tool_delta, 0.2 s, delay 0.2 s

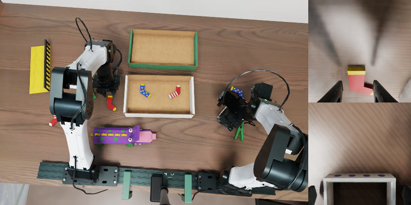R 308 908 249, -28 93 23, 67 2 74, 87. L -177 897 326, -1 95 -32, 100 -1 -5, 32. Camera 925, 1 95 31, 100 -1 0

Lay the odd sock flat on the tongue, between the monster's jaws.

R518503477499480500501 L497499517501495500501
